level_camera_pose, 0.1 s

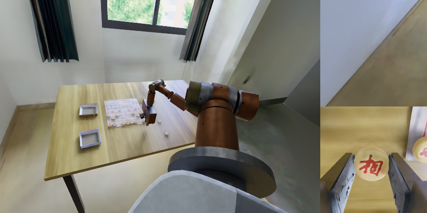R 38 735 743, 0 100 0, -34 0 94, 22. L -659 851 -234, -58 76 29, 46 1 89, 84. Base. Head -62 45. Camera 778, 11 61 78, 98 -17 0
R509684436500600500466500594022 L335713191442576529546501589084 B500500500 E500500

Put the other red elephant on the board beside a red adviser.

R495683435500600500466500594013 L335713191442576529546501589083
